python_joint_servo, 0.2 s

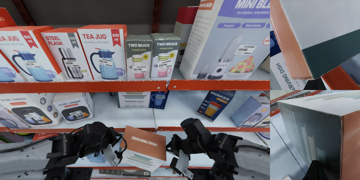R joints 40 47 8 -17 -21 -115, 115 -138 347, 18 61 -77, 27 73 63, 0. L joints -61 51 11 1 -10 94, 155 91 392, 52 -58 -62, -24 60 -76, 0. Camera -76 12 883, 77 1 -64, 1 -100 -1
right.servo_j([0.693, 0.815, 0.147, -0.304, -0.361, -2.000])
right.gripper.move(0.000)
left.servo_j([-1.067, 0.898, 0.192, 0.022, -0.179, 1.647])
left.gripper.move(0.000)

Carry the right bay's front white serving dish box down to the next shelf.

right.servo_j([0.801, 1.009, 0.187, -0.045, -0.339, -1.987])
left.servo_j([-1.085, 1.149, 0.200, 0.253, 0.044, 1.768])
